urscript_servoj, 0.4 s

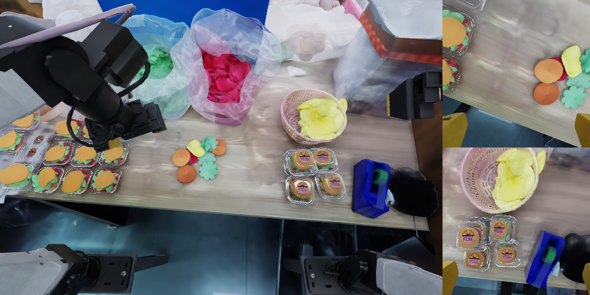R joints -12 77 97 -84 -5 -12, 274 -351 310, 44 0 -90, 3 -100 1, 94. L joints -28 89 84 -75 -7 -49, 278 185 196, 21 3 -98, 37 -93 5, 83. Camera 53 -3 569, 46 0 -89, 1 -100 1
servoj([-0.2052, 1.3454, 1.6936, -1.4696, -0.0876, -0.2114]) # right
rq_move(0) # right
servoj([-0.4936, 1.5459, 1.4620, -1.3159, -0.1218, -0.8595]) # left
rq_move(31) # left

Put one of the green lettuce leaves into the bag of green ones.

servoj([-0.6298, 1.7323, 1.4983, -1.2716, -0.0920, -1.2022]) # left
rq_move(47) # left
